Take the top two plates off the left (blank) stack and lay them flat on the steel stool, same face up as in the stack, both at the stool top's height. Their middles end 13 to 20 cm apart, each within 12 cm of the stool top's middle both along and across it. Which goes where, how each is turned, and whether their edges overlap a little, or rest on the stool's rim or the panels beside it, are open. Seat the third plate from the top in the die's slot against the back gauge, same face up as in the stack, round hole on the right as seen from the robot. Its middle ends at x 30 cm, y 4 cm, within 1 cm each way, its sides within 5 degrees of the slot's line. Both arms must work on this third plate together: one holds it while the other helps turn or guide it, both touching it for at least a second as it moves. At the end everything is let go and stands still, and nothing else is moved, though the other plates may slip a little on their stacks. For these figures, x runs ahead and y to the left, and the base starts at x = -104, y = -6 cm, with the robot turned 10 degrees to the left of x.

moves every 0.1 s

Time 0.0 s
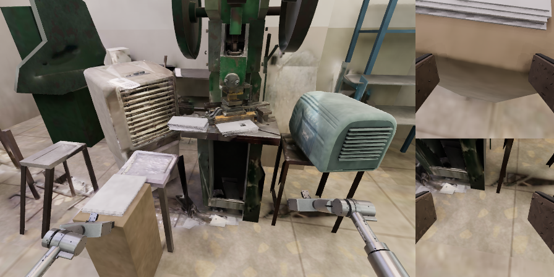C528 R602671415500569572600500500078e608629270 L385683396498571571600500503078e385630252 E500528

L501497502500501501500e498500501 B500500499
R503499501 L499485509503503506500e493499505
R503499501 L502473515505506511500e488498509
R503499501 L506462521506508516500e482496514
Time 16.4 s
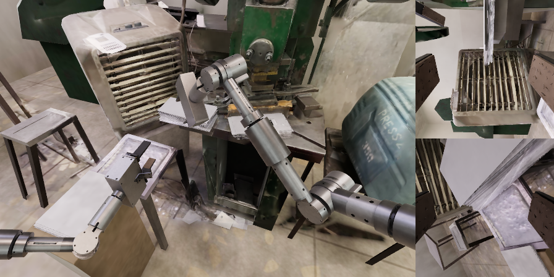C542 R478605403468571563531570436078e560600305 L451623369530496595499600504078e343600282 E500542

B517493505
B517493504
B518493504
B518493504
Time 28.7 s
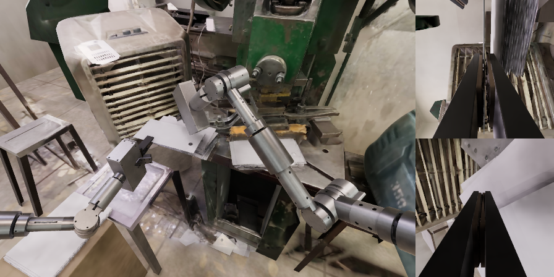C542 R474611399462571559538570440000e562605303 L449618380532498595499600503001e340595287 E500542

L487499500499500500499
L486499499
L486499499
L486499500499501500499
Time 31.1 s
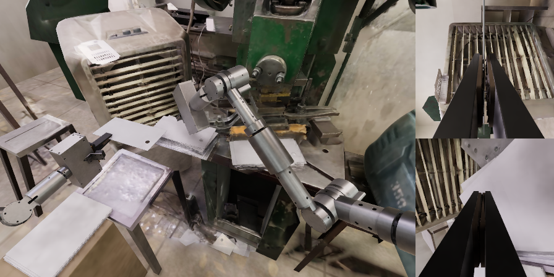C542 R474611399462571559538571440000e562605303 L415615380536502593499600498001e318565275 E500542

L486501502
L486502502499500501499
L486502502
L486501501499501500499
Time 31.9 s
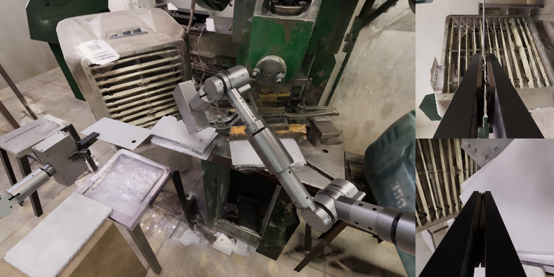C542 R474611399462571559538571440000e562605303 L403615382537505593498600495001e315555273 E500542

L487504502
L487504503499500501499
L487504503
L486504502499501501499
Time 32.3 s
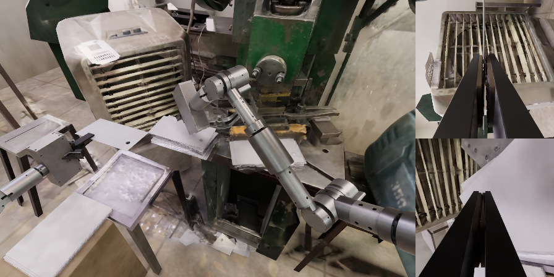C542 R474611399462571559538571440000e562605303 L397617382538507592498600494001e314551272 E500542

L486504502
L486504503498500501499
L488504503
L489506503499501501499
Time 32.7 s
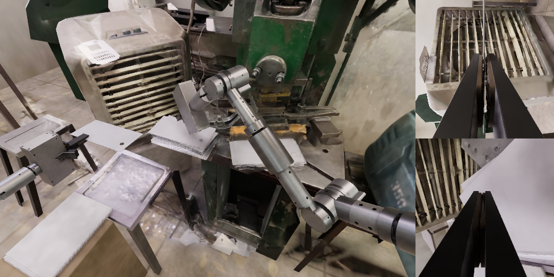C542 R474611399462571559538571440000e562605303 L391619383539509592497600491001e313547271 E500542

L491509504498501501499
L491510505
L491510504498500501499
L491510504
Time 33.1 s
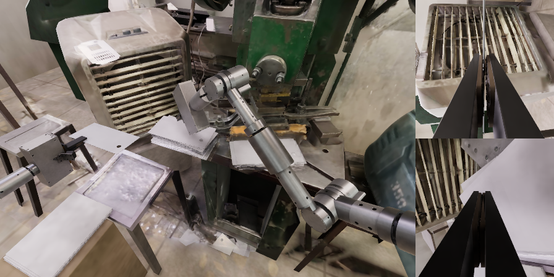C542 R474611399462571559538571440000e562605303 L387623385539513591495599488001e314547272 E500542

L491509504498501501499
L491510504
L492508504499500501499
L495510504498500501499
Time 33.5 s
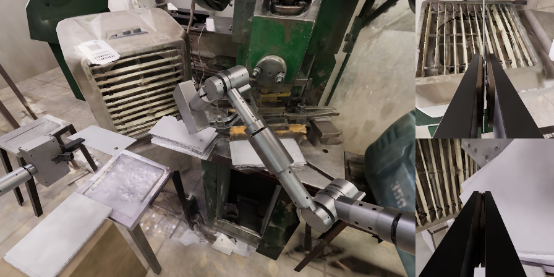C542 R474611399462571559538571440000e562605303 L383627387539515591493599486001e314547273 E500542

L498512505497500501499
L498513505
L498513505498500501499
L498513505497500501499
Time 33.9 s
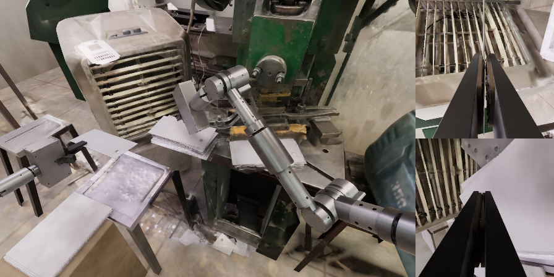C542 R474611399462571559538571440000e562605303 L382633389539520590492598482001e314549274 E500542

L499512505497500501499
L498513505497500502499
L498512504
L500512504498500501499
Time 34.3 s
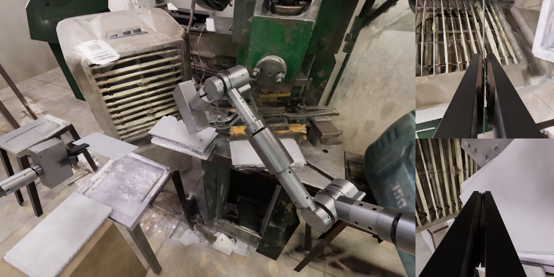C542 R474611399462571559538571440000e562605303 L381638391539524589490597479001e315551276 E500542

L502513505497500501499
L502513505
L502513505498500501499
L502513505497500501499
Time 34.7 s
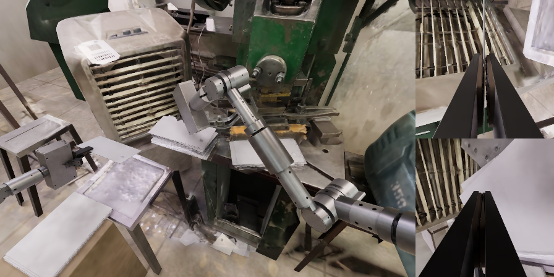C542 R474611399462571559538571440000e562605303 L382644393538528588488596475001e316554278 E500542

L502513505497500501499
L502513504
L502512504498500501499
L503512505
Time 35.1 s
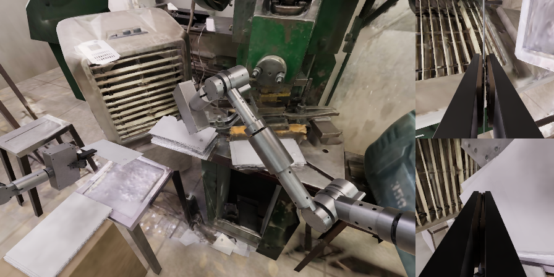C542 R474611399462571559538571440000e562605303 L383649394538531587487595472001e317557280 E500542

L504512506498500501499
L504513505
L504512505498500500499
L504513505
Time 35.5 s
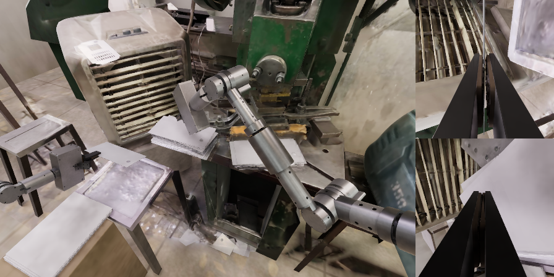C542 R474611399462571559538571440000e562605303 L384654396538534586486594469001e319560282 E500542

L504512505499501501499
L504512505498501501499
L504511505
R500501501 L504511505498500501499
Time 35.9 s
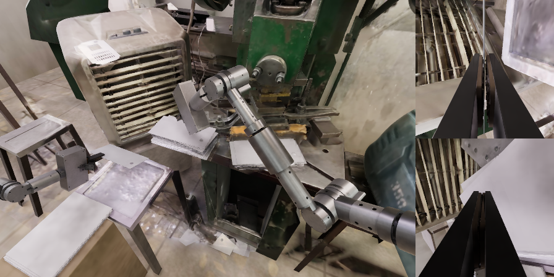C542 R474611399462571559538571440000e562605303 L386660399538537585485593467001e321564285 E500542

R501501501500501500500 L505512506
R501501501 L505512506498500501499
R500502502 L505513505
R501502503499501500500 L505512506499500500499
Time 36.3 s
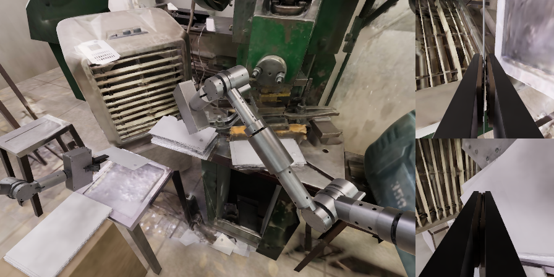C542 R475611399462571560537571440000e562605303 L388664401537539584483592465001e323567288 E500542

R501502502 L505512505498501500499
R500501502500501500500 L505511505
R501502502 L504510505499500501499
R501501501 L503506503
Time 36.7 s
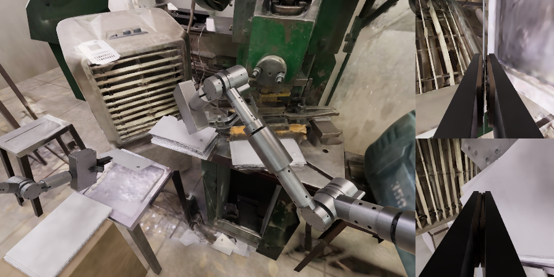C542 R475611400463571560537570439000e561604303 L389669403538541583482591463001e326570290 E500542

R501503504500502500500 L501506501
R502505507500503500500 L500509500
R502504504 L500506500
R501503504500502500500 L501505500
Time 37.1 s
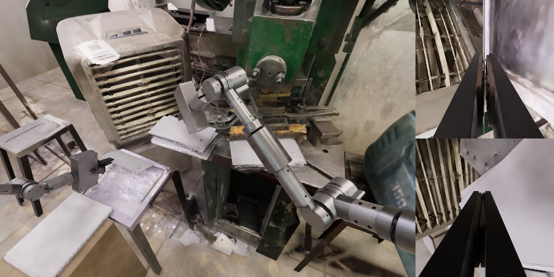C542 R475613402464571561536570438000e561604303 L389672403537542583483591462001e327572291 E500542

R502504505500503500500 L500506501
R502504505 L500507500
R502504505500502500500 L500504500500500500522
R502504505 L501502501499500500522
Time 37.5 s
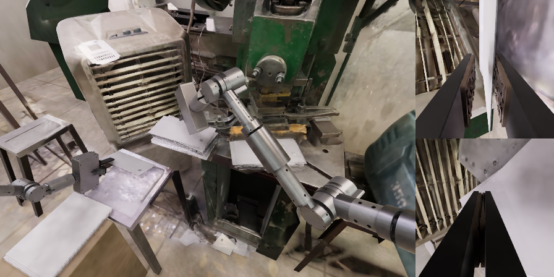C542 R476615404467571562533570437000e561604303 L390674403538542583483591462018e328573292 E500542

R501503504500502500500 L500501501500500500509
R501503503 L500501501
R501502503 L500502500500500501523
R502502504500502500500 L500501500500500501523
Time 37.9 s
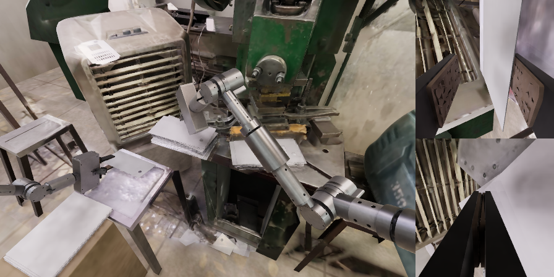C542 R476616405468571562532570436000e561603304 L390674404537541583483591462043e328573292 E500542

R501503504 L500501500500500500506
R501503503 L500502500
R501502503500501500500
R501503503500502500500 L500501501500500500523
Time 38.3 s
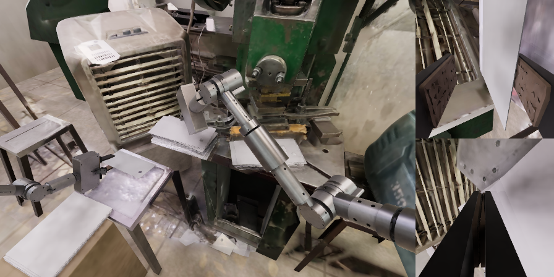C542 R477617406469571563531570436000e561603304 L390674404537541583483591462055e328574292 E500542

R501503503 L500501501500500500523
R501502503500501500500 L500502501500500500506
R501502504500502500500
R501502503
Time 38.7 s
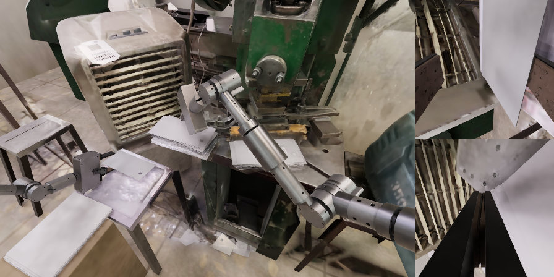C542 R477617408470571563530570435000e560603304 L390674405537541583483591462070e329574292 E500542

R501502501
hold
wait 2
L498499497497500501500
L496498494495501502500
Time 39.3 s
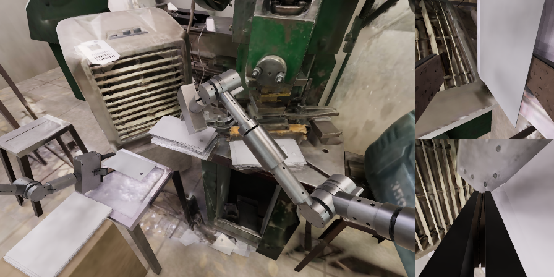C542 R477617408470571564530570435000e560603304 L391675403538544581482590459070e328573292 E500542

L496497494495501503500
L496497494495500503500
L496497493494500502500
L495497493494500502500
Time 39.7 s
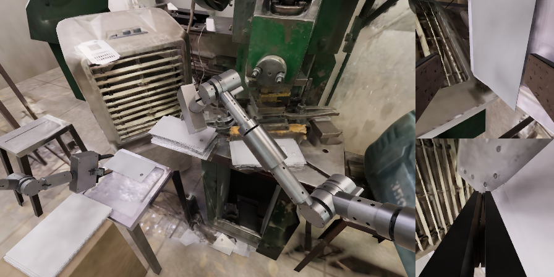C542 R477617408470571564529570435000e560603304 L389674400536552577479585452070e325567291 E500542

L495493494498500502500
L496489494501500500500
L496489493502499499500
L496489493
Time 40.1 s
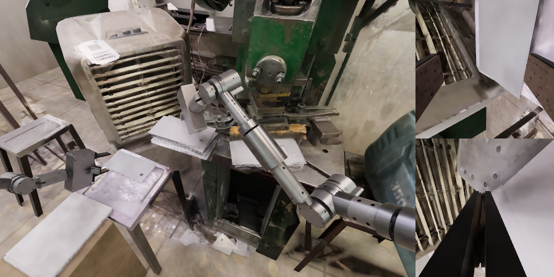C542 R477617408470571564529570435000e560603304 L388669398536552578478586453070e323564289 E500542

L496493494501500499500
L499492494502500499460
L502491492502500500460
L502491491502499499465
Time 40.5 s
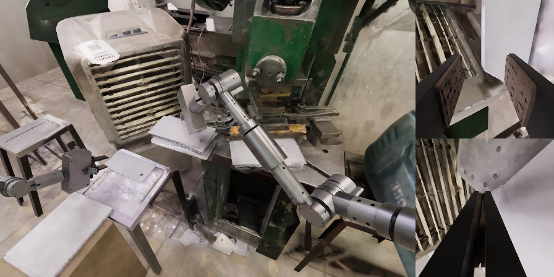C542 R477617408470571564529570435000e560603304 L388666395537549579479587455034e321562286 E500542

L501490491503499499481
L501491491503499499494
L502491491502499499500
L502490491502499499500
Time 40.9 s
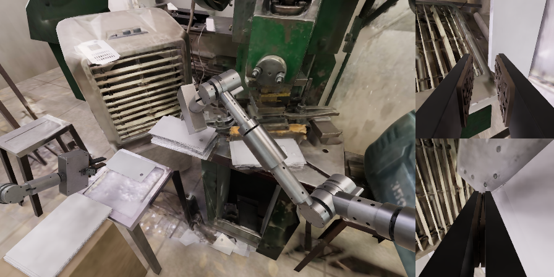C542 R477617408470571564529570435000e560603304 L389660391536545582482589459017e319561282 E500542

L501494494
L503496494502500499500
L507494492503500499500
L508494491502499499500
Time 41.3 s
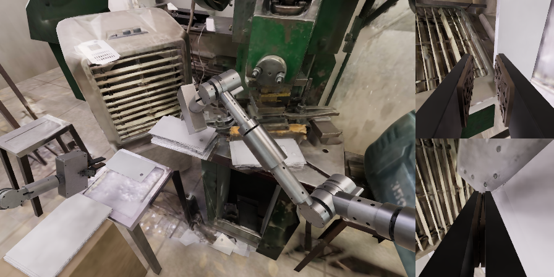C542 R477617408470571564529570435000e560603304 L391657388536541583483591462017e318560280 E500542

L508494491502499499500
L508495491502499499500
L508495491502499499500
L509494491502500499500
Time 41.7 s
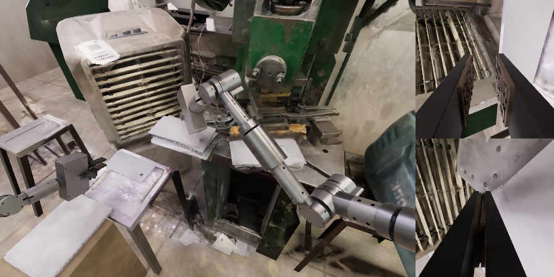C542 R477617408470571564529570435000e560603304 L394654385536538585485592465017e318561279 E500542

L506496493
R499500500 L506497494502499499500
R498500499 L509496494
R498500498 L511497492502500499500
